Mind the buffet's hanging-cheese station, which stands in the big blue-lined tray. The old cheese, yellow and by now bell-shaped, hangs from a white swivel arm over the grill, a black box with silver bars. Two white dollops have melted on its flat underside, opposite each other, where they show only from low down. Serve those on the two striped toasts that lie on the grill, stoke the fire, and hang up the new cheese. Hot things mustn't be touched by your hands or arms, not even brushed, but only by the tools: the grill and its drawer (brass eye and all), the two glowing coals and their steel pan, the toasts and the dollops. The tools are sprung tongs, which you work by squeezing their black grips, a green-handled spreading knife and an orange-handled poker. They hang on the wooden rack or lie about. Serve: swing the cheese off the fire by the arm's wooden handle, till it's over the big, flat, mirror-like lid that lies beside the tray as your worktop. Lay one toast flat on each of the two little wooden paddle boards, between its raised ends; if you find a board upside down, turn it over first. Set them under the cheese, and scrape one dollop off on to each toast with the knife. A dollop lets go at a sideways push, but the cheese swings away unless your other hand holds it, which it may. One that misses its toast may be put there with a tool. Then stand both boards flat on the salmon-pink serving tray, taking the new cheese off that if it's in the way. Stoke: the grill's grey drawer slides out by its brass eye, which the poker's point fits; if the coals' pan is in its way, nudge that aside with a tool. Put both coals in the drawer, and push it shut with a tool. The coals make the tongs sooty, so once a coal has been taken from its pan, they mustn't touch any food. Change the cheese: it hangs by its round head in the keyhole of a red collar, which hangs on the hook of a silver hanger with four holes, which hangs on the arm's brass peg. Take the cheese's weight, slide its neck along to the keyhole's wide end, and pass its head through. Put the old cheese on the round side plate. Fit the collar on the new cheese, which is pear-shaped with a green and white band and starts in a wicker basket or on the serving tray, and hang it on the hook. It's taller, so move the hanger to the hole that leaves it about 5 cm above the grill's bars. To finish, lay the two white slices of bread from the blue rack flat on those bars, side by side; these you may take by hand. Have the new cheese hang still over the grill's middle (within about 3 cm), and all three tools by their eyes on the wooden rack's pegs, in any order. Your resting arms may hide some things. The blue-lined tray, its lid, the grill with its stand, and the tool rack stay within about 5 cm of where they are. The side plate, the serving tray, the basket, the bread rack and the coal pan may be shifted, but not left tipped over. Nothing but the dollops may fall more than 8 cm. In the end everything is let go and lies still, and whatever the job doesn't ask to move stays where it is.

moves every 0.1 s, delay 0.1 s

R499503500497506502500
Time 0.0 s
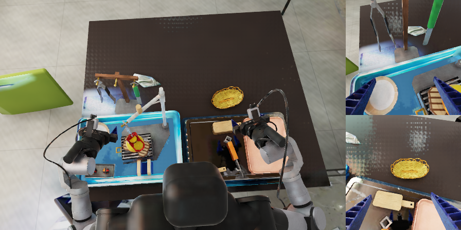C567 R576783366472558576593499536104e613755255 L418781355516557581598501480103e414770244

R498507501495512503500
R495508502494514504500
R494508501493515504500
R494508502493515504500
R493508502493515505500
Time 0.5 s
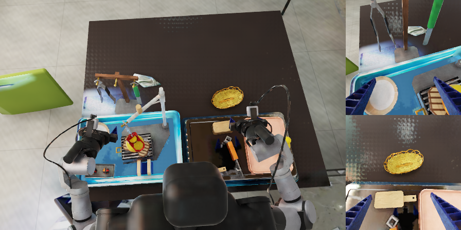C567 R575787367488566574599508508104e607760262 L418781355516557581598501480103e414770244

R495509501493516505495
R495509501493515504495
R495509502493515504495
R495509502493516505500
R495510502493516505500
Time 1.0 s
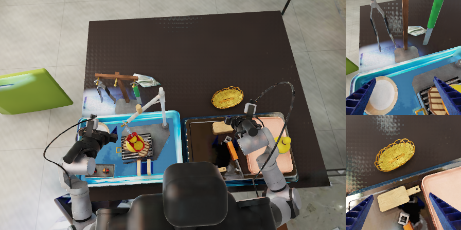C567 R574792367504575566596516476098e599764273 L418781355516557581598501480103e414770244

R496510502492516504500
R496509501492515504500e488496524
R495509502493515504500e491494522
R497510501492516504495
R496510501492516504495
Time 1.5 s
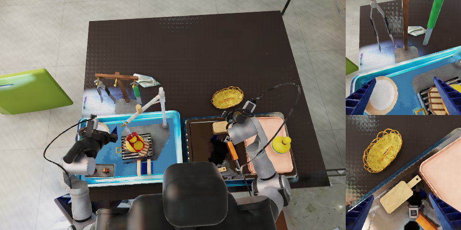C567 R572797367515584552582518446096e591764284 L418781355516557581598501480103e414770244

R496509501493516504500
R496509501493516504500e490492519
R496510501492516505500e493489520
R498509501492516504500
R497509501492516504495
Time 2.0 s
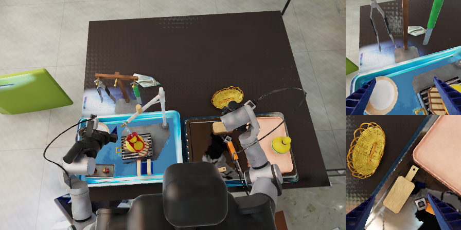C567 R571802368521592534560515422093e585760294 L418781355516557581598501480103e414770244

R496510501492516504495
R499509501492516503500
R498509500492515504500
R500505500496509502500
R498505500496508502500
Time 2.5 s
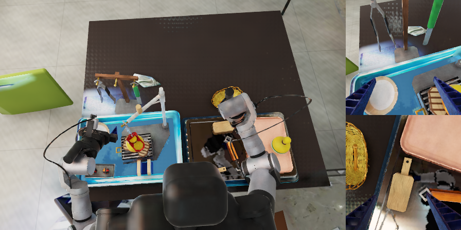C567 R569807368521596517537509408089e582754302 L418781355516557581598501480103e414770244

R497506500495510503500e499488510
R498505501495511503500e501486511
R501505501496510502500
R498506501495510503500
R497505501496509503500
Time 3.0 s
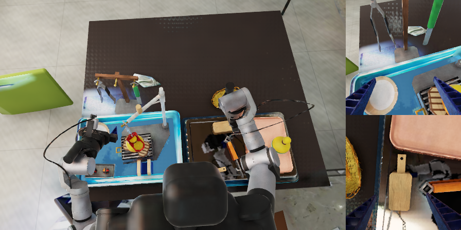C567 R568810368518598505519501402089e580750306 L418781355516557581598501480103e414770244

R498501501498505501500
Re504495502
Re505496501
R503500501
hold
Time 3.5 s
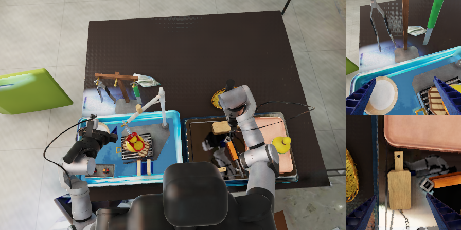C567 R567810368517598502515500401089e579748308 L418781355516557581598501480103e414770244

hold
R502510502
R503521503
R504527501
R504528500
R503523500
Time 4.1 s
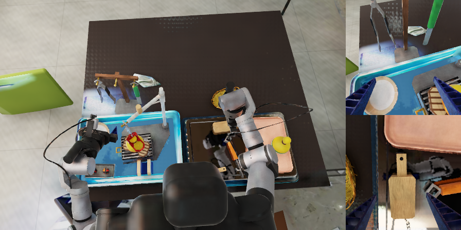C567 R569820370517598503515500401089e578749307 L418781355516557581598501480103e414770244

R502519499500501500500e502500499
R502516499e503499500
R505515499
R502510499499500500460
R500504498499500500460
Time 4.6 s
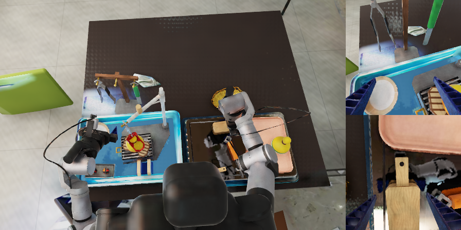C567 R570828369517598502514500401074e578749307 L418781355516557581598501480103e414770244

R499500500500500500460
R499499501500500500460
R499500500500500500460
R499500500500500500460
R499487500
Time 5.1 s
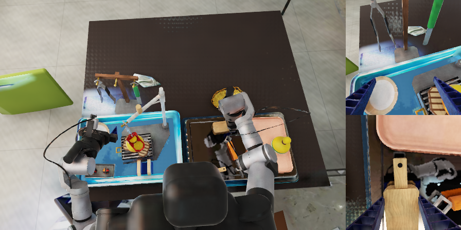C567 R570827370517598502514500401056e578749307 L418781355516557581598501480103e414770244

R499475500
R500469502
R499468502
R499481502
R499493502
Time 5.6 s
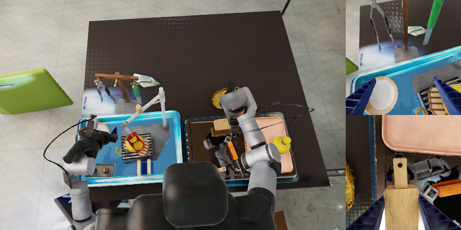C567 R570815370518598502514500401056e581747307 L418781355516557581598501480103e414770243

hold
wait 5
R490495496504496504490 L499498492499501494494
R480489491508491508490 L497495483498502487494
R475486488510489510490 L492495478497502484492
R473484488511489510490 L492495476496503483495
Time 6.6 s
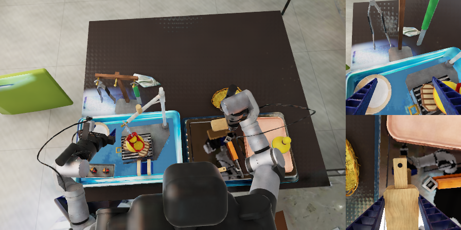C567 R563811366507599512523510403056e587751302 L419779350528555579596485477096e413769241

R472483488511488510490e529504478 L496495476496503483500
R471483488511488511490e530500479 L500495477497502483500
R473484487511488510490 L509496477497502483500
R470485486511488511490 L516495477496503483500
R472483487511488510490 L521495479496503483500
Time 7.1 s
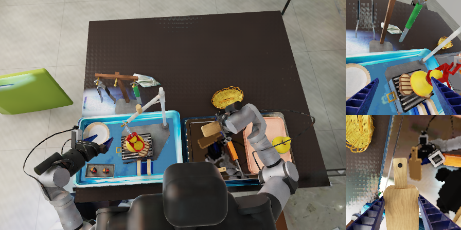C567 R548803360483594531538535414056e598755290 L423776338550547573584454472094e413769235

R472483487511488510490e513505478 L524495480497503483500
R471483487511489511490e512505477 L526495479497503483500
R472484487511489511490 L526495480497502484500
R472484487511488511490 L526495480497503484500
R472483487511489511490 L527495480497503484500
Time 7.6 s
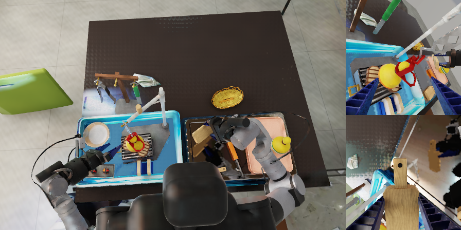C567 R533794353458581542546558433056e603759278 L436772327566532568564429471094e419771230

R471483486510489511490 L526495480497503484494
R471483486510489511490 L527494480497503484494
R471483487511489511490 L527494480496503484495
R471483486511489511490 L528494479497504484500e512498479
R472483487510489511490 L528495480497504484500e511495476
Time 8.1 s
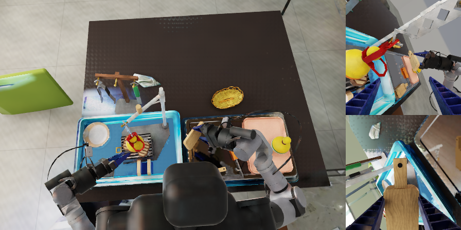C567 R518785346435562544545578457056e603763269 L451768317577514562538412472087e429774223

R472483487510489511490 L527496479496503484500
R472483487510489511490 L527494480497503483500
R471484486510489511490 L527494480497503483500
R471485487510489511490 L526495481497503484500e508491476
R472485486509489511490 L524495482497503486500e502487475
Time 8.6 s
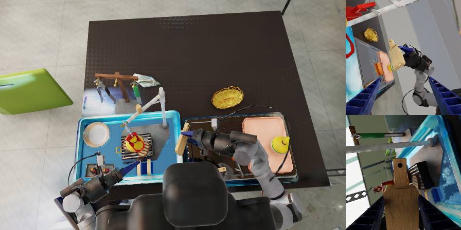C567 R503776338416538538534592483056e599766264 L464765307581492558508404475087e436773215

R472484486509490511490 L514500489497502493500
R472484487509489511490 L504500497
R471484486509489511490 Le486492493
R472484488510490511490 Le482490491
R483491492506494507490 L501502498
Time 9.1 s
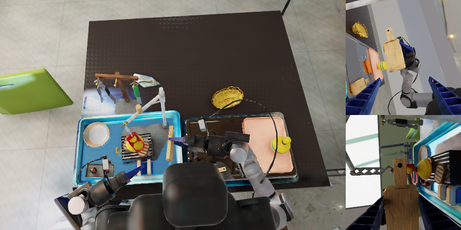C567 R489767331404514524516598507056e592771264 L468765305582488557502403477087e434769208

R486493494504494505490
R483490492506493506490
R482490492505494506490 Le487493496
R488494495503496504490 Le485492495
R490494496503496503490
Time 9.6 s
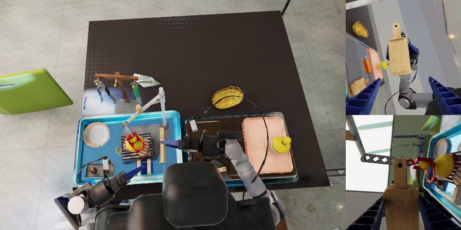C567 R482763328401504516507599516056e586773266 L468765305582488557502403477087e431766207

R491495496503496503490
R491495496503497503490
R493496497502497503490
R494496496501497503490 Le492496499
R494497497501498502490 Le491495498
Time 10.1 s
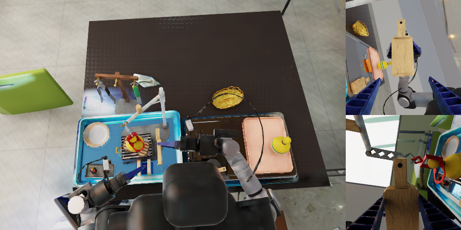C567 R479761326401499510501598520056e583774267 L468765305581488557502403477087e429765206

R493497497502498502490
R493496497502498502490
R496497498
R498498499
R498499499
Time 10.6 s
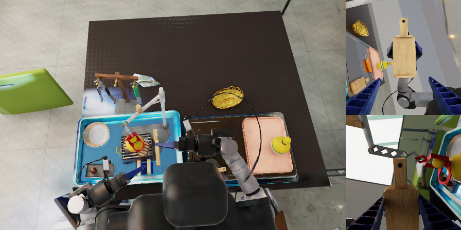C567 R477760325400497508498597522056e581775268 L468765304582488557502403477087e427764206

hold
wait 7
L510498506
L519497510500501500500
L516496507
L513497507501501500500
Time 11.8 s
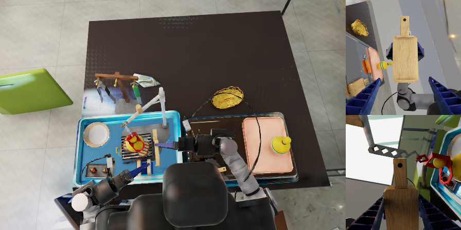C567 R477760325400496508498597522056e581775268 L473764307582489556502403477087e428765207

L513498508
L513496507
L510497506501501500500e494501505
L506498503e493499503
L505499503
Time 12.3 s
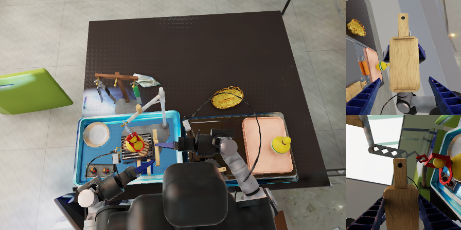C567 R477760325400496508498597522056e581775268 L478763310583488555502403476087e427767209

L505499504
L506499504
L506499503
L506498504
L505498504
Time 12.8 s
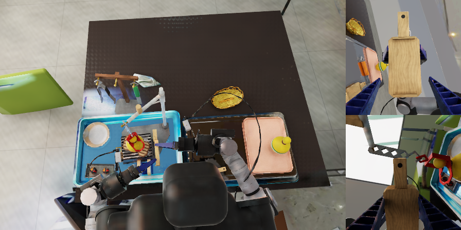C567 R477760325400496508498597522056e581775268 L480763311583489555502403477087e427767210

L503499502500500500460
L501500501500500500460
L501500501500500500460
L500500501500500500460
L500499501500500500460
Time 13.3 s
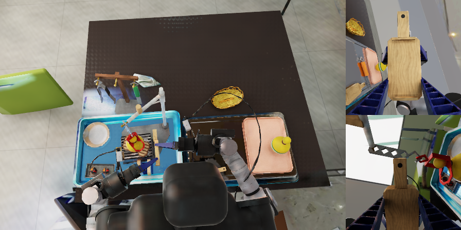C567 R477760325400496508498597522056e581775268 L481763312583489555502403477056e427767211

L500499501500500500460
hold
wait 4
R500500500500499500525
R500500500500499500525
R501500500500500500521
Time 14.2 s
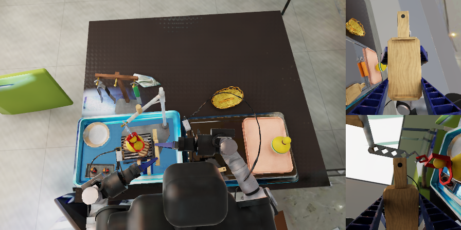C567 R477760325400497507498597523076e581775268 L481763312583489555502403477056e427768211

hold
hold
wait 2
R513500500
R525501499
R533503498
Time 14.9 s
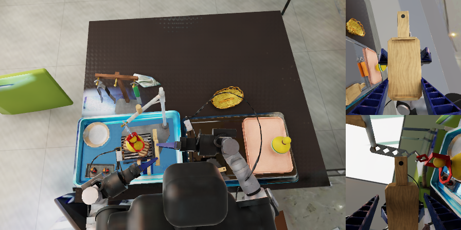C567 R482760324400496508498597523080e584774267 L481763312583489555502403477056e427768211

R535502498
R535504502502501496500
R535506504505502492500
R535505506506502490500 L507505498503503505490
R534506507507502489500 L513509497506507510490
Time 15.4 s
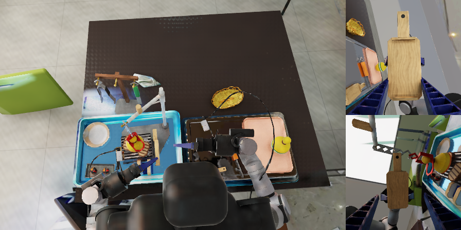C567 R500762325401505510508596528080e594770263 L482764312584490554505403475056e426768212

R534505507507502489500 L517510497508509512490
R535506507507502488500 L518511497508510513490
R535507507507502488500 L519512496508510513490
R534507507507502488500 L519511496509510514490
R534507507507502489500 L518511496508510514490
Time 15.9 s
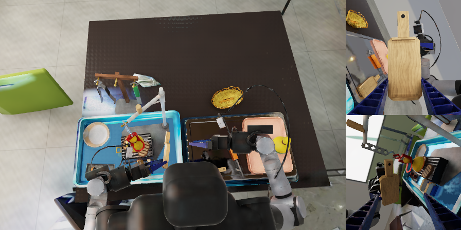C567 R518766329404524515528587539080e605763262 L491770310592505538522412459056e420769221

R535506508507502489500 L518511497508510513490
R536507508507503488500 L519512497509510513490
R536506508507503488500 L519512497509510513490
R535506507506502489500 L518513498508510513490
R535506508507502489500 L518514500508510513490
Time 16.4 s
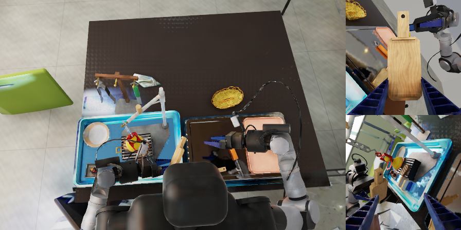C567 R536769333411540523546574549080e612755260 L500777309594524524534426441056e415770234

R535507508507503488500e514484492 L518516502508510514490
R535507507506503488500e514484491 L518517503508510514490
R535506507507502488500 L517517504509510513490
R535506507507502489500 L517519505508510513490
R536506508506503489500 L517521507508509513490
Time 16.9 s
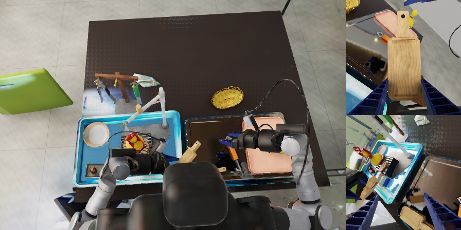C567 R553772337423554533562555556080e618749256 L509786311589544513538446425056e416771250

R536507507506503489500 L517521509508509513490
R535506507506502488500 L517522509508510514490
R535506507506503488500 L517523511508510514490
R536506508507503489500 L517525513508510513490
R535506507507502489500 L516526514508510513490
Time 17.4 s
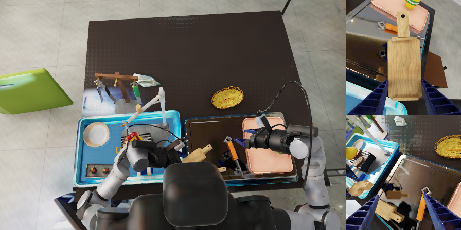C567 R572775341437564543574534558080e621745252 L518799317577563507535468412056e423770268

R535505508506503489500 L516526514507509514490
R535505508507503489500 L516526514508509514490
R535505507507502489500 L516526514508510514490
R535506507506503489500 L515527513508509514490
R531505507506503491500 L514525513507508513490
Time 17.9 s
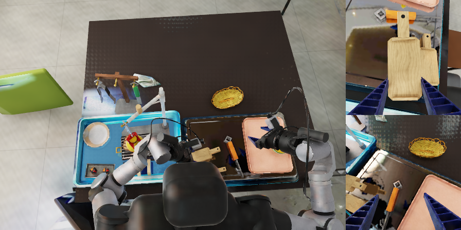C567 R590778345453570554581509558080e621743247 L526812325560580507524490403056e434767282

R525504505505502493500 L512522510506508511490
R519503504503502494500 L509517509505506508490
R509501502501501497500 L504515505502503504490
R502500500 L501514503e500494507
L500513502501500502490e498494507
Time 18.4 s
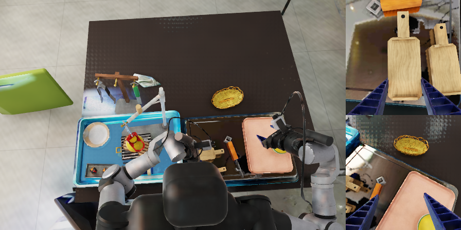C567 R597779347460571558583500556080e621743245 L531821328551585507516499401056e443765288

L499511502
L500508501
L500507501
L500507500
L499508500e498496504
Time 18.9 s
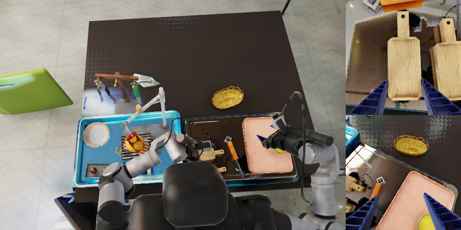C567 R598779347460571558583500556080e621743245 L531825329550586508516500401056e442763289

L499508500e497495505
L497506501
L499503500
hold
hold
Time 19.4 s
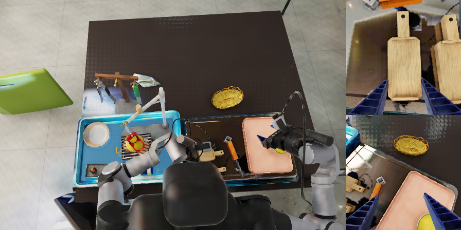C567 R598779347460571558583500556080e621743245 L531827328550586508516500401056e442763290

hold
hold
L499500500500500500523
L499500500500500500523
L500500500500500500519
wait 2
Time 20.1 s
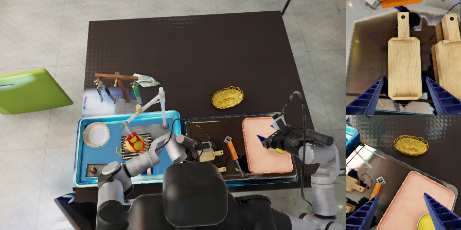C567 R598779347460571558583500556080e621743245 L530827328550586508516500401077e441762290

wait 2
L497488500
L494477499
L492469501
L491467500
L490466500
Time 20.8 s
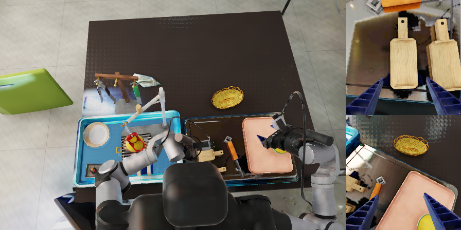C567 R598779347460571558583500556080e621743245 L527816328550587508516500401077e437760292

L489466499
L486468499501499498500
L484469499501499497500
L482471497501499497500
L481471497501499497500
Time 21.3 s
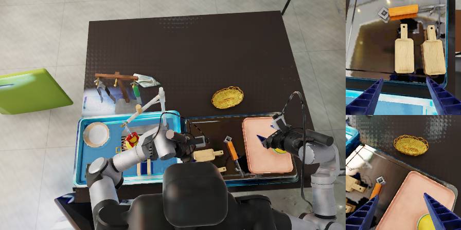C567 R598779347460571558583500556080e621743245 L520800327552585509517500401077e429755293

L480472496501499496500
L480472497502498496500
L480473497501498497500
L481472497501499497500
L481472497501499497496
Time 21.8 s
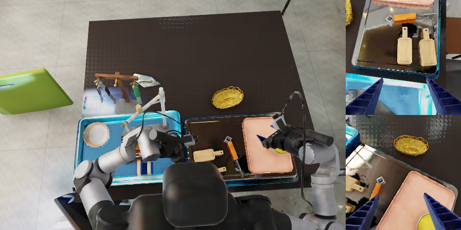C567 R598779347460571558583500556080e621743245 L510785325557581512519500402077e419751291

L480472497501498497500
L480472497501498497500
L480473497502499497500
L480473498502498496500
L480472498501498496500
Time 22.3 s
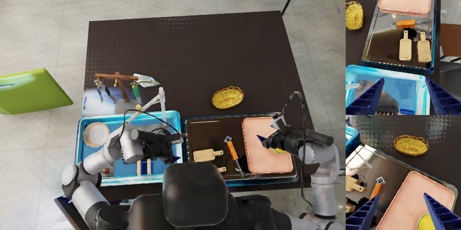C567 R598779347460571558583500556080e621743245 L500770323562577515522501402074e409746288

L480472497501498497500
L480472498501498497500
L480473497501499497494
L479473498502499497494
L479472498502498497500
